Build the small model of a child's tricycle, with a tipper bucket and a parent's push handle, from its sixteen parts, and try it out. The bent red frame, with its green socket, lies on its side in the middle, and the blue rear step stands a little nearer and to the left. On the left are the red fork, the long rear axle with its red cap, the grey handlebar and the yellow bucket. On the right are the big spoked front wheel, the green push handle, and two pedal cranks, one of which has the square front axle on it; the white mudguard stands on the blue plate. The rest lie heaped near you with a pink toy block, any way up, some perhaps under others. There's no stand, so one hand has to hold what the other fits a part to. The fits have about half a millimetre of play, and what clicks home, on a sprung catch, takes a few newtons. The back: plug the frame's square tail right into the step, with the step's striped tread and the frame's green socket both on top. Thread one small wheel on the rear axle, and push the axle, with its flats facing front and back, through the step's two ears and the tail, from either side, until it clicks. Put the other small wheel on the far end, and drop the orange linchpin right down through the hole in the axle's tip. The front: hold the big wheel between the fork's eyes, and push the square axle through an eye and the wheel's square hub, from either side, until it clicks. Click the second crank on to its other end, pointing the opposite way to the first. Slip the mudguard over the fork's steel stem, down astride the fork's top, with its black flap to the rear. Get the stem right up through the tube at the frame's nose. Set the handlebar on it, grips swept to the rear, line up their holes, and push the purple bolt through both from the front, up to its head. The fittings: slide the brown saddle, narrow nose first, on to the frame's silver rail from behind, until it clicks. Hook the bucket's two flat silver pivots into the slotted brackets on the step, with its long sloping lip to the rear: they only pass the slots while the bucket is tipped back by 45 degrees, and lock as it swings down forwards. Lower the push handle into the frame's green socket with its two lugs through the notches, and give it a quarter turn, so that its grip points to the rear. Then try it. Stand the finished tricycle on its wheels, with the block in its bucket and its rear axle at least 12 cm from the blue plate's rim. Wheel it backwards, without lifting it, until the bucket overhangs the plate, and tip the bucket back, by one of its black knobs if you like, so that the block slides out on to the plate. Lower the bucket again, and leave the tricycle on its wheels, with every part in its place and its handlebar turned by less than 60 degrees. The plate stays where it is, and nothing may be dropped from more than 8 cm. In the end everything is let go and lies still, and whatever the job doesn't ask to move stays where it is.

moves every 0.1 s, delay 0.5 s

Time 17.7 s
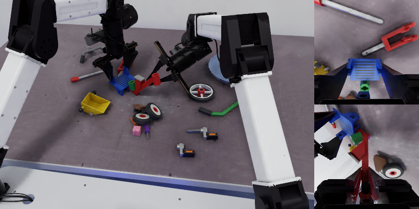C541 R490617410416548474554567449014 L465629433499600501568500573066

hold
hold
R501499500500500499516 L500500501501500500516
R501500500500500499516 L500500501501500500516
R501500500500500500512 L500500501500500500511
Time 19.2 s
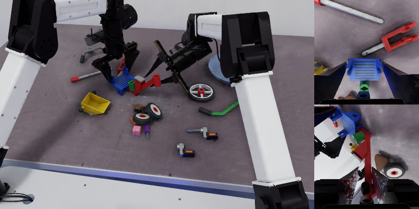C541 R489616410416547475553568450027 L465629433500600500568500573080

hold
R512493503500500499540 L499485500
R524486506500500499540 L499470500
R523483492500505494538 L491472499500492497500
R514484475501510489519 L481483497498485495500
R501484471504512486507 L477491500498480492500
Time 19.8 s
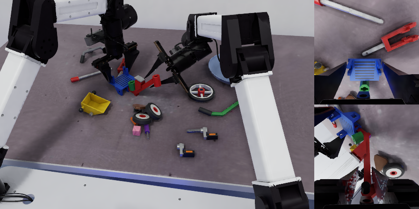C541 R489617410416548475554568449027 L465629433500600500568500573080

R495486476506513486500 L480492503500479490500
R497494480504514485500 L483495503500480490500
R498496482503515484500 L484496503500480490500
R499497485503515484500 L483497503500480490500
R499498487503516484500 L483498503500480490500
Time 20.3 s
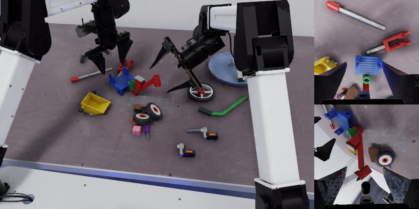C541 R496609401422560484558561446079 L457619433505600499555498584080

R499499488503516485500 L483499504501480490500
R499500489504516485500 L482499504501480491500
R500501492504515484500 L482499504501480490500
R501502494504516484500 L482500504500480490500
R501503495504516484500 L482502504500480490500
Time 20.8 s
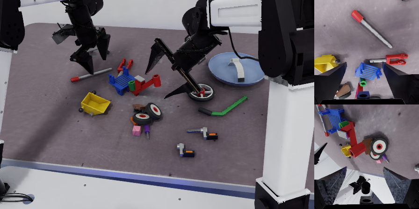C541 R495607391437577500561550438079 L448619434517599501528494596080

R501504495504516484500 L483502504500480490500
R501505497503516484500 L483503505501480490500
R502505499504516484500 L482503505501480490500
R502506501504516484500 L482504505500480490500
R502507502504516484500 L482505505500480490500
